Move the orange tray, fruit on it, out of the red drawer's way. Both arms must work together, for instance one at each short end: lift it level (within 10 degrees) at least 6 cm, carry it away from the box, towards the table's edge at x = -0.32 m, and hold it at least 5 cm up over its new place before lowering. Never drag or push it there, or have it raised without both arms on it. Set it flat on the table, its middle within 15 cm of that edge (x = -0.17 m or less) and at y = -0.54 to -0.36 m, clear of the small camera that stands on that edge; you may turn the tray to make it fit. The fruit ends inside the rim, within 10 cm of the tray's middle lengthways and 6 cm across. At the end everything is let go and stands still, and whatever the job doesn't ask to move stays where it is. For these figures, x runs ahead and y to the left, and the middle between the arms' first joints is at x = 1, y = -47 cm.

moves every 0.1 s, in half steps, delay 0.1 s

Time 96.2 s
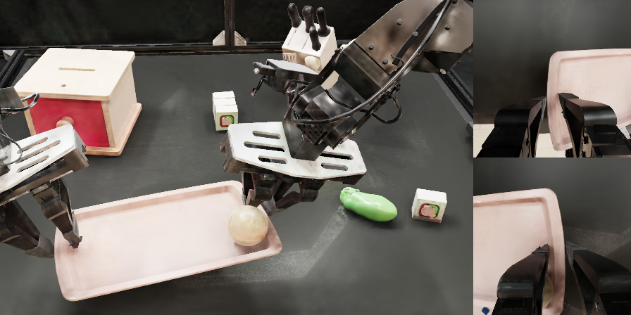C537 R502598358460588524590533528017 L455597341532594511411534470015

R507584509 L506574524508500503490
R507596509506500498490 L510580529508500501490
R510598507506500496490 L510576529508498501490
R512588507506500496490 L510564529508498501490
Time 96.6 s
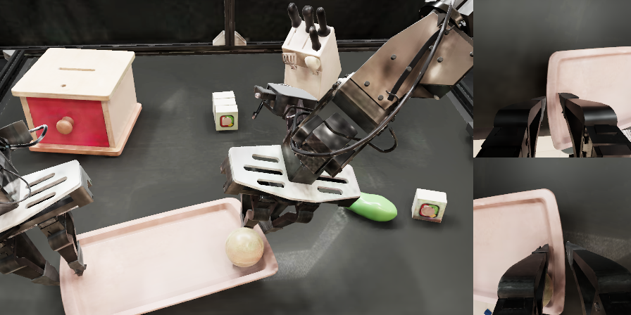C537 R502609359458587525590535527017 L455609341531594512410534471015

R512578507504500496490 L510554529506498500490
R512562503504498496490 L512540525
R514554505504498494490 L512530527506498500490
R514546505504500494490 L512522527506498500490
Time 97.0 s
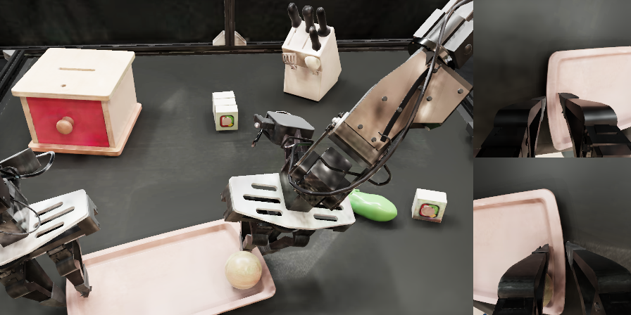C537 R502615359458587526589535527017 L454616341531594513410533471015

R514544503502500494490 L510520527506498500490
R514540501502500494490 L512518527506498500490
R514538501502500494490 L512514527
R514538503502500494490 L510514527
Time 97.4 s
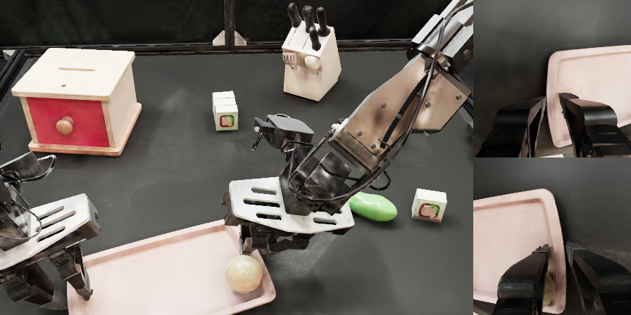C537 R502616360457586527589535528017 L455617341531594513410534472015

R514536501502498494490 L510514527
R516536501502500494490 L512514527
R514536501502500494490 L512514529506498500490
R514536501502500494490 L512514527
R514536501502500494490 L510514527506498500490
R514534501502500494490 L512514527
R514534501502500494490 L510514529506496500490
R514536501502500494490 L510514527
R514534501502500494490 L510514527
R514534501502498494490 L512514529
R514534501500500494514 L512514529506498500514
R514534501502500494507 L512514527506498500508
R500500500500500500500 L500500500500500500505
R500500500500500500500 L500500500
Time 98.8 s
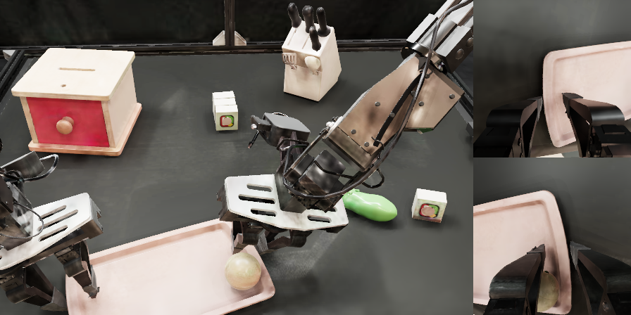C537 R500617362457586527589537526025 L456617341532594512410535472024

R502500496
R505502492 L500502506
R507500486 L502502506
R509502483 L502500506
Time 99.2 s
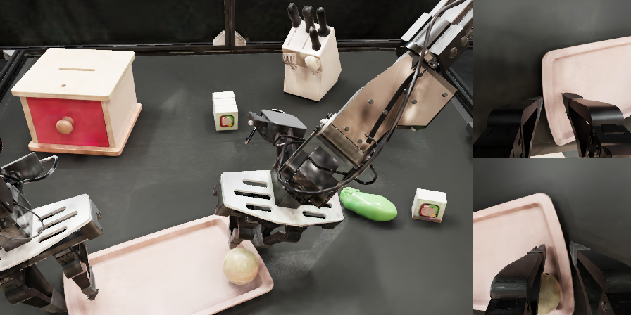C537 R499616363457586528590537525024 L455617341532594512410534472024

R511502483 L502500506
R511498481498496500508 L499498508502500498509
R513494481498496500508 L500492506502500498509
R519482481500498498512 L494482504502498500513
R527478480502498496508 L484472501500498502509
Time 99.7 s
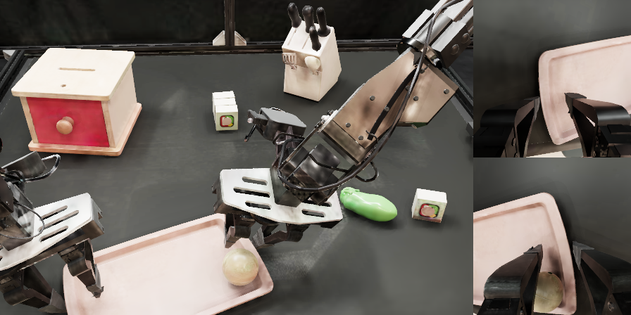C537 R498614362455586526589539525035 L456616341532594513410535473035

R538464476502498496509 L478450495500498500509
R544452475502496496505 L475432490498500500505
R550450473502496494500 L471426486
R550452475502496494500 L469430484
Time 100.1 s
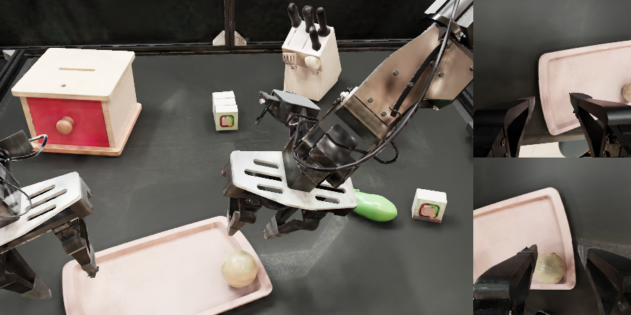C537 R502605359454585526588540524043 L453607341532594513410535472044

R545466481502498494500 L473444486
R539476483504498494500 L477454488
R531496488505498492500 L485472491
R523504491502496494500 L488484493
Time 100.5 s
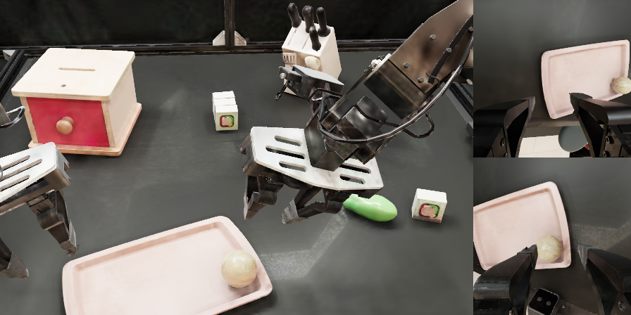C537 R506598357455585526589540524043 L451599340532594513411535472044

R519510491502496494500 L492494493
R516512493504496494500 L492494493
R518514495504496494500 L492494493
R516514493502496494500 L490496495
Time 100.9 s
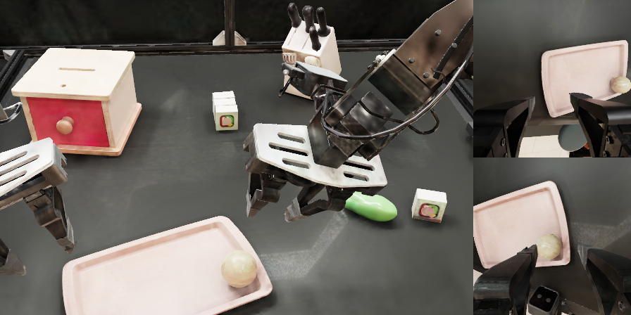C537 R506597357455585526589540524043 L450598340532594513410534472044

R515512493502496494500 L494496496
R512514499 L496498498
R508510503
R506508502
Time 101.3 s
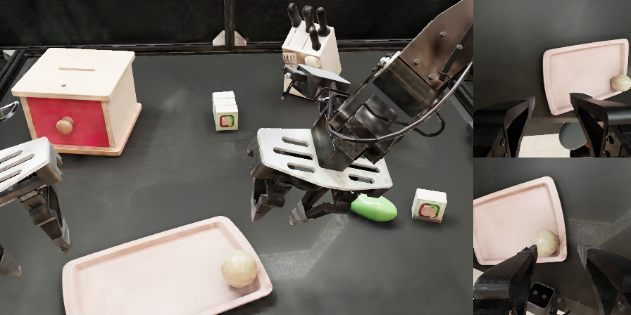C537 R508598356456586526589538526043 L450598339532594512410534472044

R504508502
R504508502
R500504502
hold
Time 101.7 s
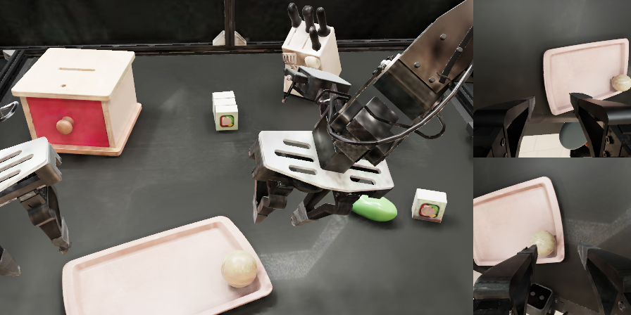C537 R508599356456586526589537526043 L450598339532594512410534472044

hold
hold
hold
hold
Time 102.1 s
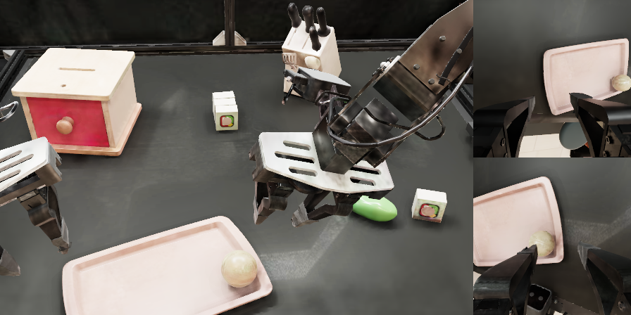C537 R508599356457586526589537526043 L450598339532594512410534472044

hold
hold
hold
hold
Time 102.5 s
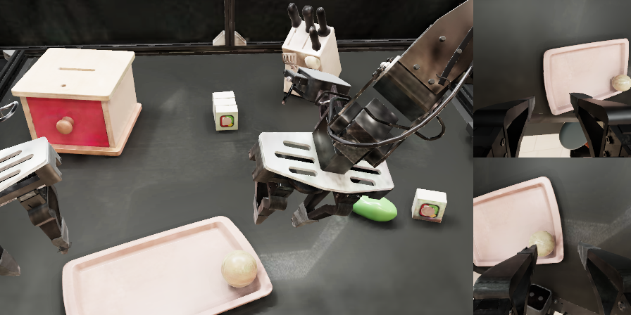C537 R508599356457586526589537526043 L450598339532594512410534472044

hold
hold
hold
hold
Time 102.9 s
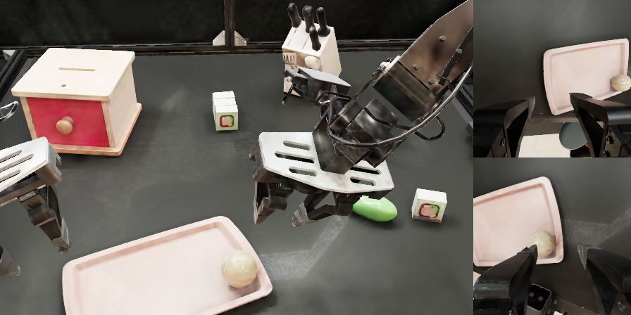C537 R508599356457586526589537526043 L450598339532594512410534472044

done
